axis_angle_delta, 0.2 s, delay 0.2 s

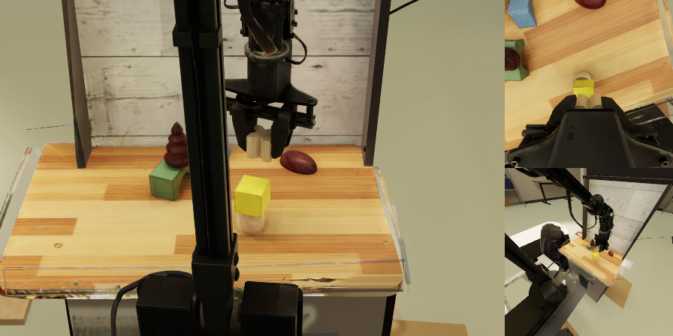R 260 -37 110, 1 1 -100, -38 -92 -1, 24. Camera -371 -15 522, 82 -1 -58, -2 -100 0

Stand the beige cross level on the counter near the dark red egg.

position: 1.4 -3.8 -2.8; rotation: -0.70 0.28 -0.66 0.4; gripper: 0.0
